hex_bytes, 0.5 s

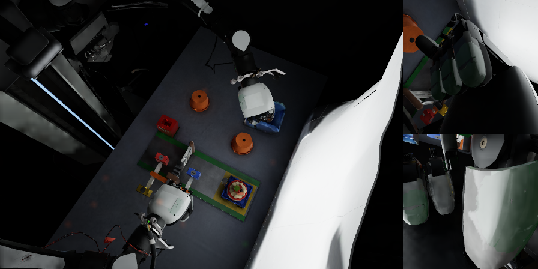R -82 729 60, -20 94 28, -55 13 -83, 55, tips 32 112 74, 34 32 81, 22 75 8, 38 73 -4, 53 71 -16. L 177 709 357, -5 100 -1, 22 0 -97, 29, tips 27 -101 79, 26 -45 81, 19 -74 16, 35 -73 4, 52 -73 -8. Camera 850, 0 93 37, 100 0 0

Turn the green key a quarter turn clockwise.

7F182780D8E37C97E67DC800800800800800800800800800800800800800800800800800800800800800A3C800800800800800800800800800800800800800800800
